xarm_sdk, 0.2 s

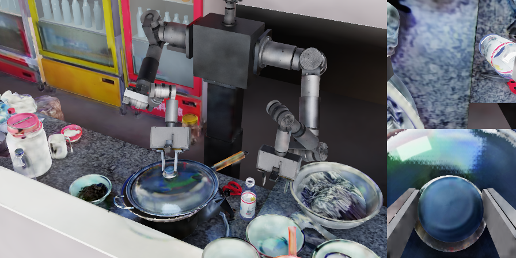R 598 36 299, 61 29 -74, 34 -94 -8, 40. L 459 417 257, 2 -2 -100, 1 -100 2, 80. Camera 1718 737 1381, -73 -39 -56, -47 88 0
right.set_servo_cartesian([598.0, 35.9, 299.1, -173.7, -42.0, 15.7])
right.set_gripper_position(421)
left.set_servo_cartesian([459.3, 417.3, 256.6, 178.6, -1.3, 0.5])
left.set_gripper_position(850)

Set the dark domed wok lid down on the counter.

right.set_servo_cartesian([598.3, 36.2, 298.8, -173.7, -41.9, 15.7])
right.set_gripper_position(210)
left.set_servo_cartesian([459.3, 417.3, 256.7, 178.6, -1.3, 0.4])
